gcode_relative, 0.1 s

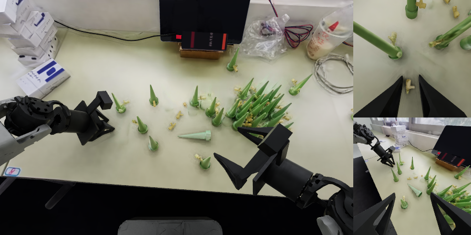R 375 -149 154, 65 63 -42, 69 -72 0, 79. L 482 177 14, 27 -42 -87, -84 -54 0, 35. Camera 263 -30 530, 43 -1 -91, -1 -100 0

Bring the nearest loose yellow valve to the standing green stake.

T1 G91 G1 X0.0 Y0.0 Z0.0 A0.0 B0.0 C0.0 S80.5
T2 G91 G1 X1.3 Y0.4 Z0.6 A-0.2 B-0.2 C-0.1 S2.6
